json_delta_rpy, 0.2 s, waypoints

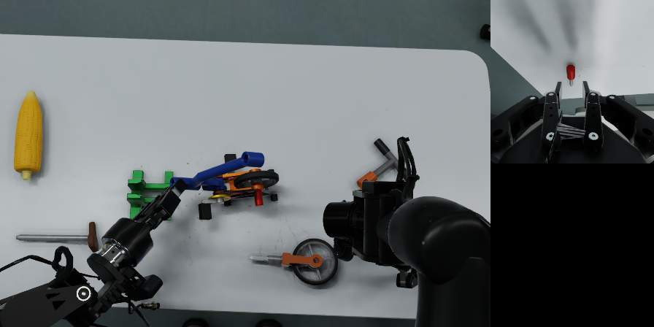R 288 -358 54, -10 -62 -78, 98 -17 1, 33. L 406 101 97, 78 -51 -36, -3 54 -84, 23. Camera 158 -27 1044, 30 0 -95, 1 -100 0

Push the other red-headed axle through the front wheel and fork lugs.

{"right": {"position": {"x": -3.0, "y": -4.7, "z": -3.2}, "rotation": {"roll": -1.4, "pitch": 1.0, "yaw": 0.0}, "grip": 0.35}, "left": {"position": {"x": 0.5, "y": 0.0, "z": 0.7}, "rotation": {"roll": 0.1, "pitch": 0.0, "yaw": 0.1}, "grip": 0.10}}
